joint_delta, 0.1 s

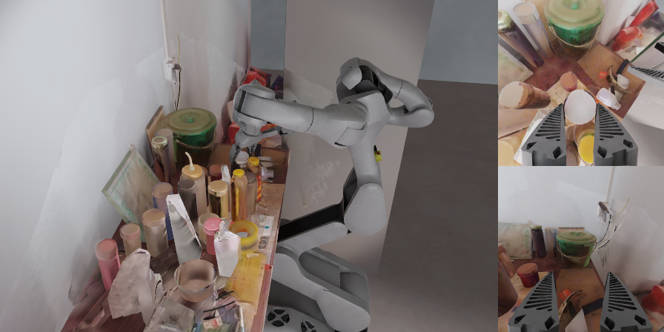R joints -144 1 9 -165 8 -23 -7, 350 -317 179, 92 -17 -36, -16 -98 7, 119. L joints -48 30 115 -127 -149 30 44, 395 -73 185, 26 -30 -92, -73 -68 2, 75. Camera 124 1501 1234, 12 -82 -56, -99 -15 0

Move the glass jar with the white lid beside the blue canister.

R500500500500500500500499 L466477470535442531505495
